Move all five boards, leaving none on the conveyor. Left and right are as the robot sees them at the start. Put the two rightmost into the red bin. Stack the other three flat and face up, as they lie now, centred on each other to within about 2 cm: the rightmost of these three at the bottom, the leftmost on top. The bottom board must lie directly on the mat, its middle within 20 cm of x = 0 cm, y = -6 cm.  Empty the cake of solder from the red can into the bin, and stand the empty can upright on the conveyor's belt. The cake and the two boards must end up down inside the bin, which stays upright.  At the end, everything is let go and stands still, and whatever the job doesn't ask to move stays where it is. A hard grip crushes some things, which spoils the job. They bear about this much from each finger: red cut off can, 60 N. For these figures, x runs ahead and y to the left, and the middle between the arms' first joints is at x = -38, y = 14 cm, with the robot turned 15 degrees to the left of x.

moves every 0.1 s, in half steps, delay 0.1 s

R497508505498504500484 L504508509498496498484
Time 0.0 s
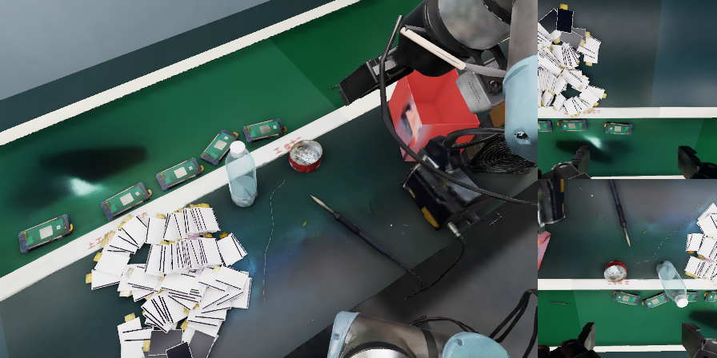C558 R535589341475588540414499449088 L403592262474589537415497448088

R493516513498510502484 L506516520499492496484
R483542529493524503484 L516540549496482489484
R473564545489536504490 L524562573496472483490
R463590565484552507500 L535588606495458476493
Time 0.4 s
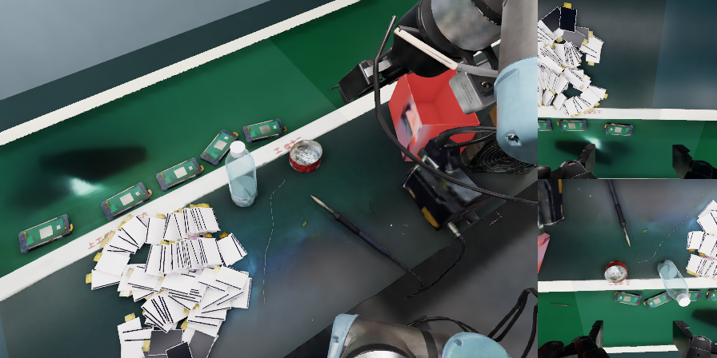C558 R534591343477589540412498452072 L403594265475590536416499445075

R454610578482564506500 L545606629493450470500
R447624589480572508500 L551620645491442467500
R444632592478576507500 L555628654491440465500
R442638595477578509500 L556630658492438463500
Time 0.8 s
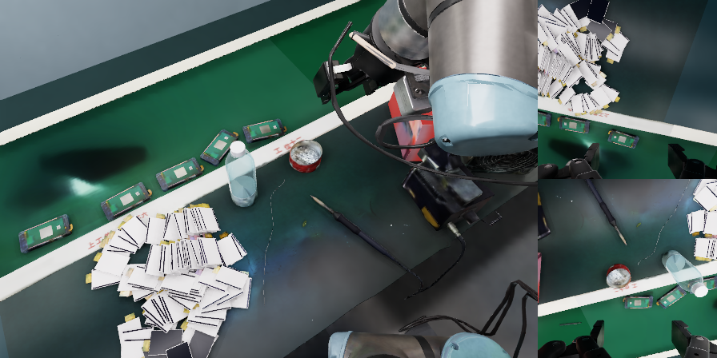C558 R530602352484591538403493475071 L408606279479593529429506430071

R440640595477578509500 L558630661492436463500
R440640595477580509500 L558632663492436463500
R440640595478580507500 L558632663490436463500
R439638597478580507500 L558632663490436463500
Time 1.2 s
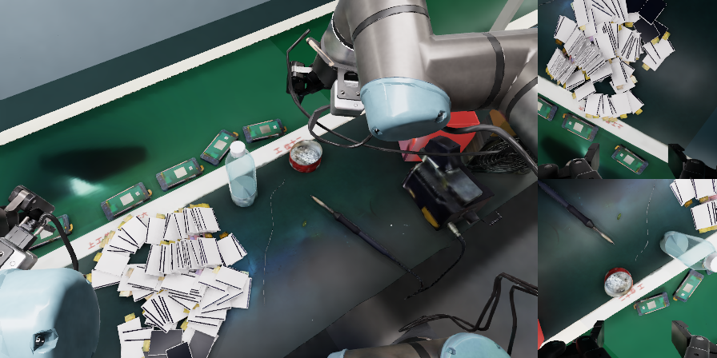C558 R523619363492594533401488509071 L415622298487597521451512414071

R441638597478580507500 L558632663490436463500
R441638597478580507500 L559632665490436461500
R441638597478580507500 L559634665492436461500
R441638597478580507500 L559634665492436461500
